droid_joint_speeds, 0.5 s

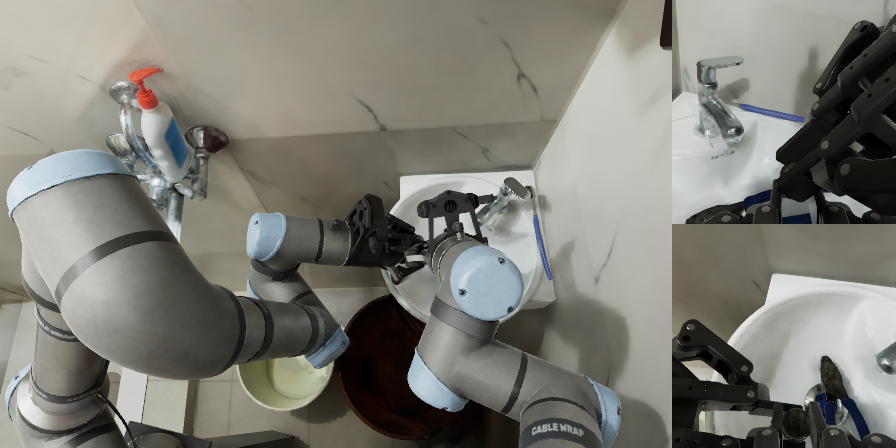R joints 77 -92 141 -163 -75 -30, 475 -160 112, 44 16 -88, 34 -94 -1, 21. L joints 49 -49 124 -223 -122 4, 470 -154 89, 21 -87 -44, -92 -33 21, 21. Camera 190 -133 904, 34 18 -92, 20 -97 -12

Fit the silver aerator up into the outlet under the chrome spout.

[0.01, 0.00, 0.00, 0.00, 0.00, 0.01, 0.59, 0.00, -0.01, 0.00, 0.01, 0.01, 0.00, 1.00]
